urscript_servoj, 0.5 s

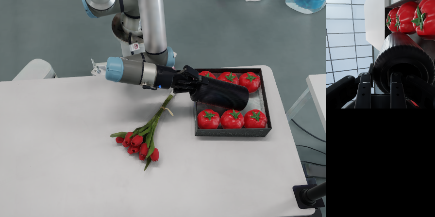R joints 132 -121 -131 29 157 49, 287 402 156, -40 88 -26, 11 -24 -97, 25. Camera 834 496 973, -44 -19 -88, -41 91 1
servoj([2.2953, -2.1088, -2.2845, 0.5100, 2.7431, 0.8525])
rq_move(183)

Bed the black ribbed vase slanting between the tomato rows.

servoj([2.2906, -2.1225, -2.2868, 0.5109, 2.7438, 0.8437])
rq_move(255)
